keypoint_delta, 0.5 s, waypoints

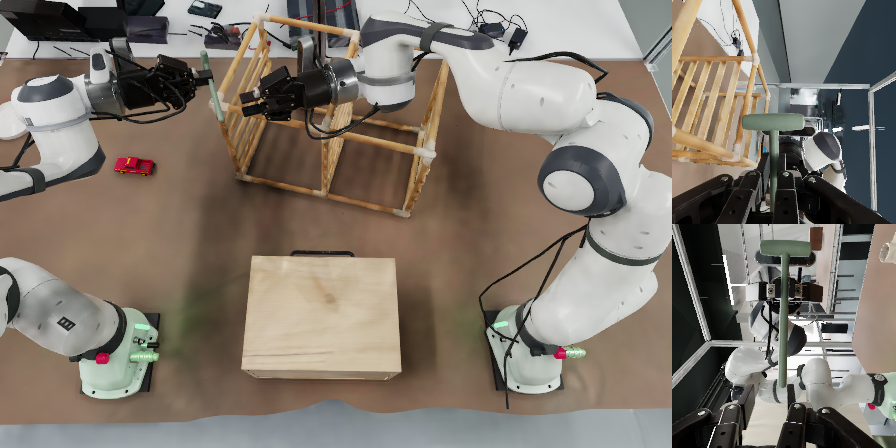R -165 679 577, -93 -6 -36, -6 100 -1, 36. L -260 688 656, 95 8 31, 6 -100 5, 12. Camera 1160, 2 91 42, 100 -2 0

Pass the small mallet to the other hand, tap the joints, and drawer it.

R485501502496507509498498507 L503492498498508502500484506
